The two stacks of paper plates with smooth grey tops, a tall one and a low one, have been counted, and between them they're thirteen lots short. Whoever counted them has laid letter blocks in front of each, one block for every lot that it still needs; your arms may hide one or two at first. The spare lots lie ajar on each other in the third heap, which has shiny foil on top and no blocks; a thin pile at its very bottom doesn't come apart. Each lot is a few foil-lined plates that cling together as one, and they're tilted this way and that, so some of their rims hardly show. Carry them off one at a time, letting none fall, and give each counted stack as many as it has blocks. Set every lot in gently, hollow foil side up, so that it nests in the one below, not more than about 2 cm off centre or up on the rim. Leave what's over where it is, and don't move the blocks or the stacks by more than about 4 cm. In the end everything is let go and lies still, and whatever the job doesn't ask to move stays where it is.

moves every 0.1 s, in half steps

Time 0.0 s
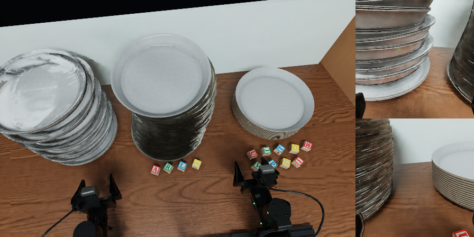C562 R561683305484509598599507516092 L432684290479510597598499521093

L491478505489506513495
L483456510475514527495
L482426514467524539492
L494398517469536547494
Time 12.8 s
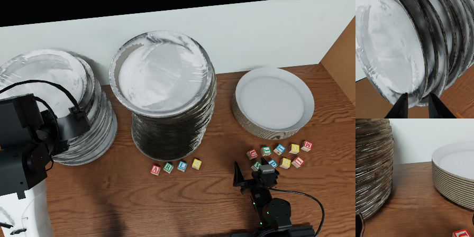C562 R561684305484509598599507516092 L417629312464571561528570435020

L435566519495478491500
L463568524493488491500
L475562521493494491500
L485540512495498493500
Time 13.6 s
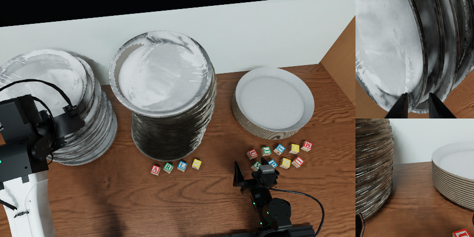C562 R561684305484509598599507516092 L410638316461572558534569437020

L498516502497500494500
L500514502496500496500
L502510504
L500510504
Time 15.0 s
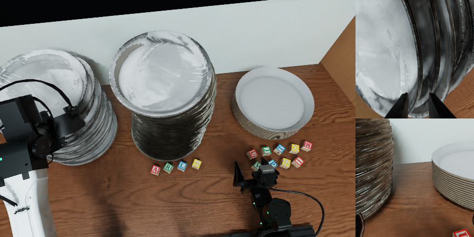C562 R561684305484509598599507516092 L409640316463574556536567435020

L483534526
L483530524
L483524522
L486518521
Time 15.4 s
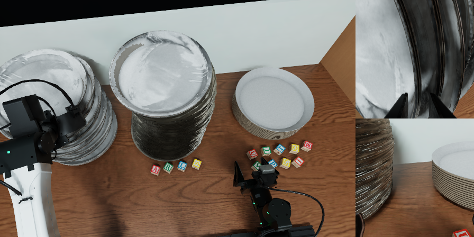C562 R561684305484509598599507516092 L406647320462574555537567436020

L488514519
L490514517
L493512511502502500491
L495512508502502500491
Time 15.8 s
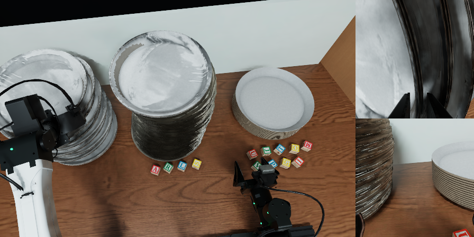C562 R561684305484509598599507516092 L405650322462574555538567436014

L497506506502502502495
L499498506
L500496504
L500494502
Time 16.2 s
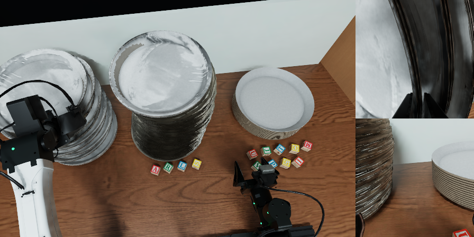C562 R561684305484509598599507516092 L405651322462574555538567436012

L500494502
L500494502
L500494502
L500496500
L500496500
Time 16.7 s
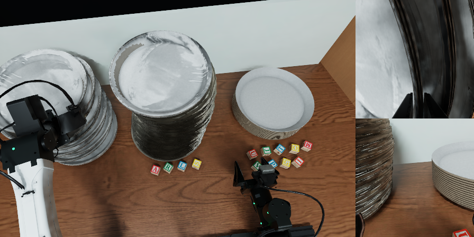C562 R561684305484509598599507516092 L405651323462574556537567436012

L502496498
L502496498
L500496498
L500496498
L500496498
L502496498
L500496498
L500496498
hold
L500498500500500500493
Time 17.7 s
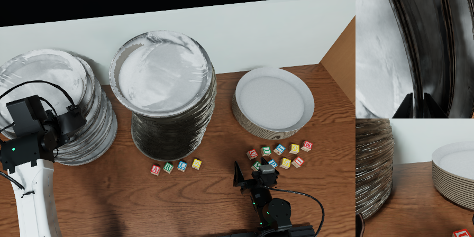C562 R561684305484509598599507516092 L405650323462573556536568436012

L500498500500500500493
hold
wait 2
L504476500502500498494
L508452501502500496494
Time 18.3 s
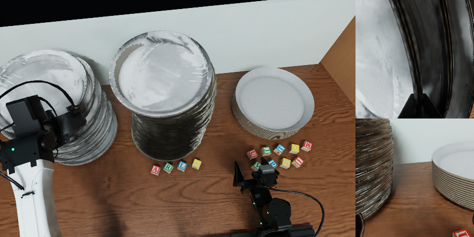C562 R561684305484509598599507516092 L405650322462574556536567436006

L512430503503500494494
L508418517505500494494
L508432521503498494494
L505448523503498494494
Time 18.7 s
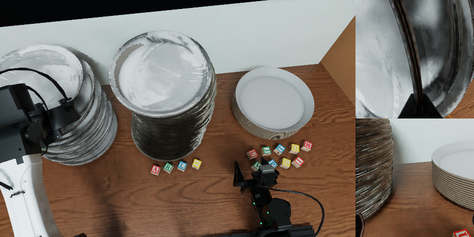C562 R561684305484509598599507516092 L406639320464576553538564434006

L504470521505498494494
L504484521506498497494
L504492517504500496494
L504496515
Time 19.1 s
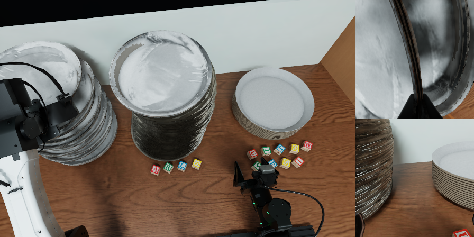C562 R561684305484509598599507516092 L406636321464577553539564434006

L504496515
L502496514
L503496512
L503498508
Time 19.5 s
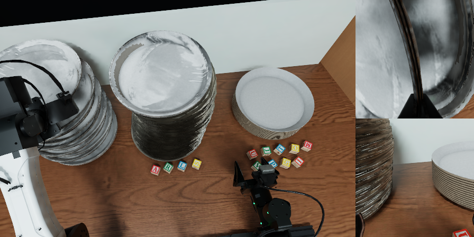C562 R561684305484509598599507516092 L406636322465577554540564435006

L502498504
hold
hold
hold
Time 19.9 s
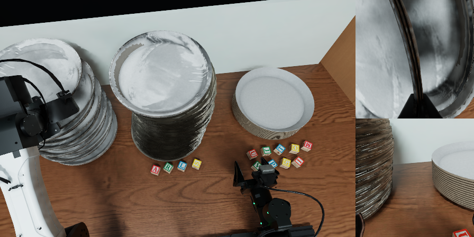C562 R561684305484509598599507516092 L407635323465576555540565435006

hold
L508484499506500505494
L518466500511502507494
L533438496513506510494
L538408488513510510494
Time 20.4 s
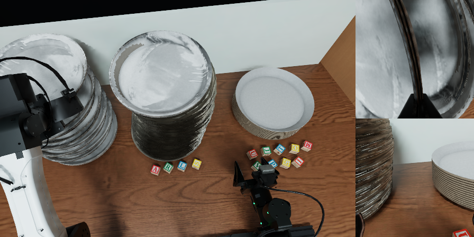C562 R561684305484509598599507516092 L412631323467575558537567435006

L564400485517522510494
L585416493517534510494
L617462495505546507494
L639490497498556504494
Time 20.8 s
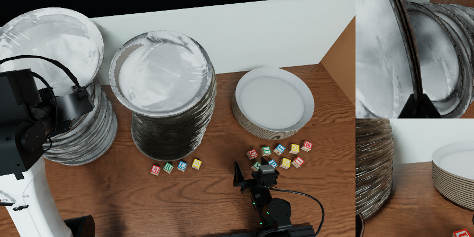C562 R561684305484509598599507516092 L428618322477568569523573436006

L651510499492560503494
L656512493492562503494
L655510499495562506494
L652510505499562506494
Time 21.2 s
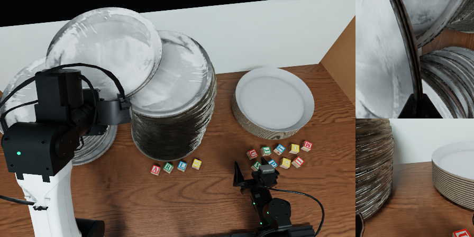C562 R561684305484509598599507516092 L455619323501570571499571430006

L639520516497558508494
L628530526495554509494
L586558526491536509494
L549574514491522509494
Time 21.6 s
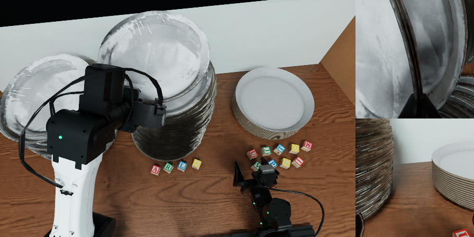C562 R561684305484509598599507516092 L476626328517573567479569430006

L515570494493510507494
L496544477498506504494
L495514477
L496506483
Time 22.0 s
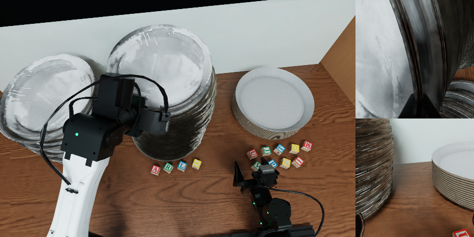C562 R561684305484509598599507516092 L476634328517575564477566429006

L497500490
L497498490
L497496490
L497496490
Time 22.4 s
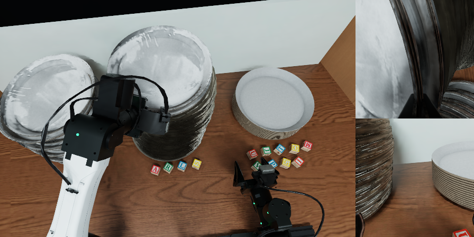C562 R561684305484509598599507516092 L476635327517575564477566429006

L497494490
L499494494
hold
hold
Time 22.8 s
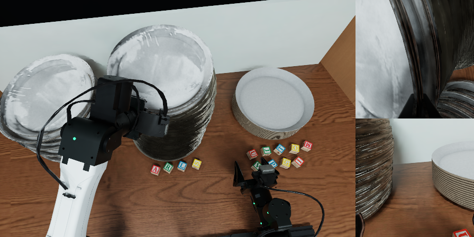C562 R561684305484509598599507516092 L476634326518574564475567430006

hold
hold
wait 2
L500500500500498500514
L500498500500498500508
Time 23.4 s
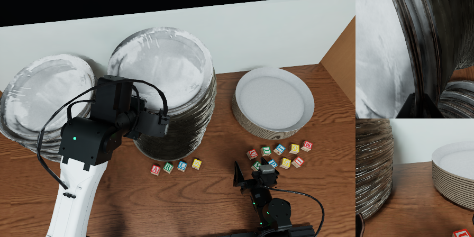C562 R561684305484509598599507516092 L476633326518574565475567430012

L497484494
L493470487
L491450477
L489448475
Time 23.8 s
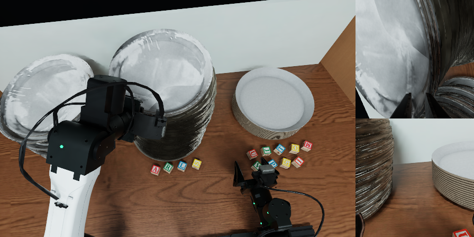C562 R561684305484509598599507516092 L475626321519573566476568431014

L459472475496490504500
L430488478496480504500
L392510478493470505500
L368516471495464508500
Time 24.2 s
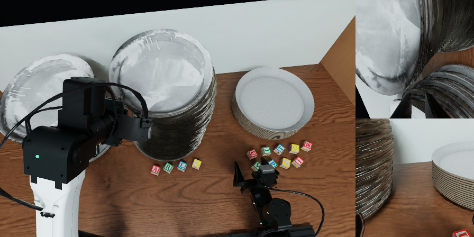C562 R561684305484509598599507516092 L463624317511574566483567427014

L357522464497462510500
L357526468497462510500
L356534472493462509504
L358538474491464509500
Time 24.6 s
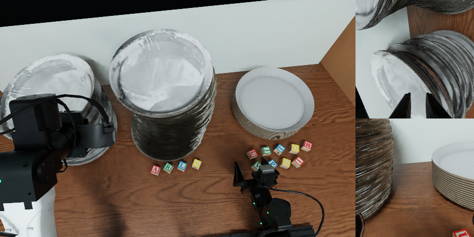C562 R561684305484509598599507516092 L438626311492574567498567426016

L360538474491464509505
L362536472491466507500
L374540478491468507500
L383546485491472505500
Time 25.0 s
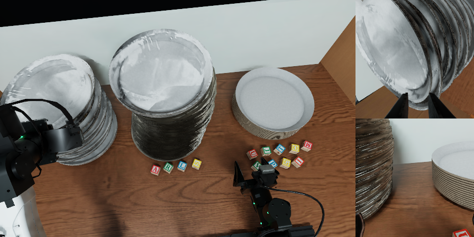C562 R561684305484509598599507516092 L414631308474574562512566426020

L413560500492478503500
L436568513492480501500
L464566516490488499500
L471556511492490499500
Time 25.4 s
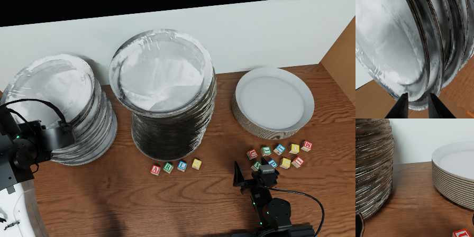C562 R561684305484509598599507516092 L406639310470574560515566426020

L477536504494490499500
L482524496494490499500
L485512492494490501500
L485512492494492501500
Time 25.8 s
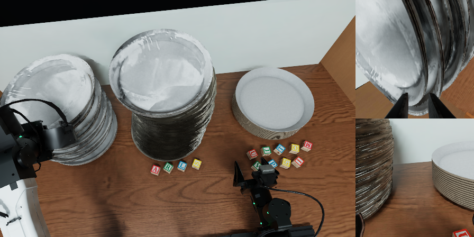C562 R561684305484509598599507516092 L405642312469575559516565426020

L487512492496492500500
L487512492496492500500
L489510493496492500500
L492504495498494500500
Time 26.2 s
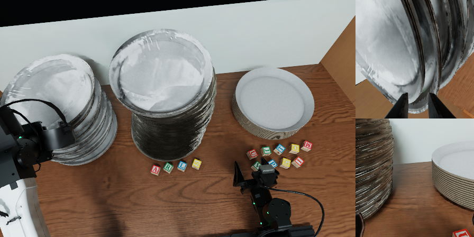C562 R561684305484509598599507516092 L403643311467575557518564426020

L496504498
L498504500
L498504500
hold
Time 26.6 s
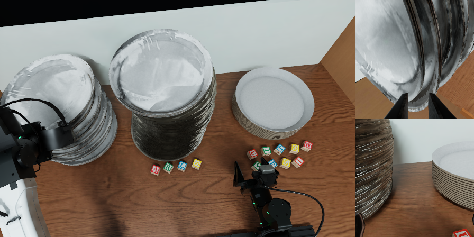C562 R561684305484509598599507516092 L403643311466575557519564426020

hold
L502504502
L502504502
L502504502
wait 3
L497514510498500500500
L492526519496498500500
L487532525
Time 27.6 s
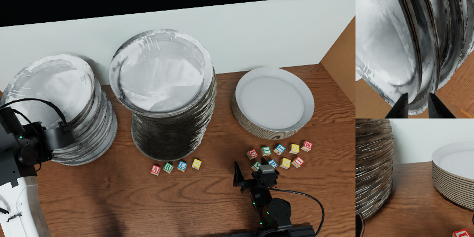C562 R561684305484509598599507516092 L402645312467576556520563425020

L485532526
L487528523
L490522521
L492520519
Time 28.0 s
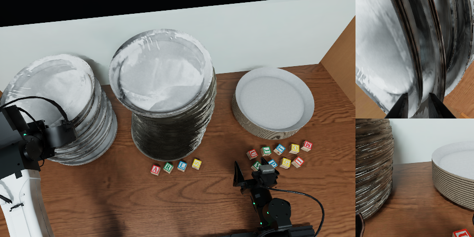C562 R561684305484509598599507516092 L400650315467577555520563425020

L492518519
L492516513500500502492
L495512509500500502492
L497506506500502502495
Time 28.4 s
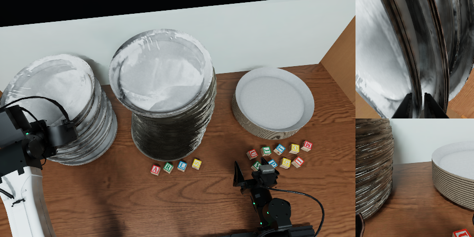C562 R561684305484509598599507516092 L399653316467577555520562424012

L497502506
L497500506
L497500506
L497498506
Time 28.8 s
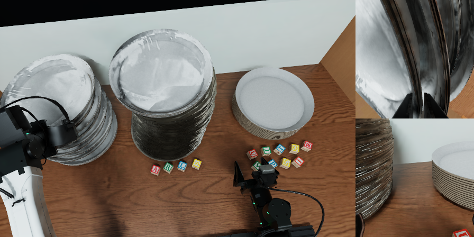C562 R561684305484509598599507516092 L399653316466577555520563425012

hold
L500500502500502502493
L500500502500500500493
hold
